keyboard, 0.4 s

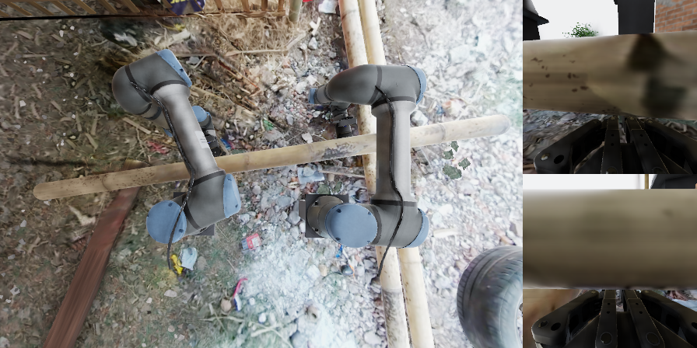R 433 1050 191, 13 -10 -99, -99 5 -14, 9. L -255 1079 119, 28 -2 -96, -96 5 -28, 9. Camera 1159, -2 100 9, 100 2 0

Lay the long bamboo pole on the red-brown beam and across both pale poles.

R> a1 f5 w2 i1 x1 L> f4 w3 i1
